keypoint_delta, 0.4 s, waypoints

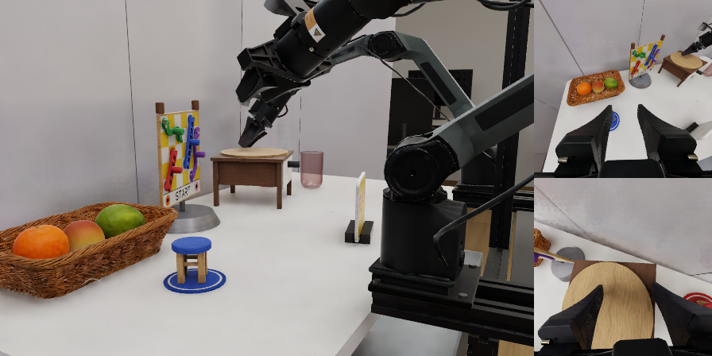R -58 142 1282, -58 80 -15, 3 20 98, 79. L -15 4 701, -62 54 57, 68 0 73, 40. Camera 282, 0 18 98, 100 0 0

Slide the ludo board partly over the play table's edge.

R510504491499499494500502502 L500500500503500503497500497
